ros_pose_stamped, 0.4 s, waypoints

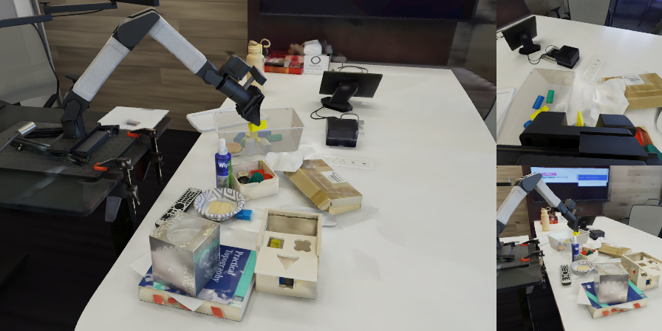R 522 243 168, 68 36 -64, 41 -91 -8, 14. Camera 704 -1005 726, -14 85 -50, 99 16 0
pose: {position: {x: 0.5216, y: 0.2433, z: 0.1684}, orientation: {x: -0.889, y: -0.174, z: -0.404, w: 0.125}}
gripper: {position: 0.0144}

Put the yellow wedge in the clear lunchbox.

pose: {position: {x: 0.5349, y: 0.3636, z: 0.1778}, orientation: {x: -0.866, y: -0.131, z: -0.476, w: 0.074}}
gripper: {position: 0.0000}
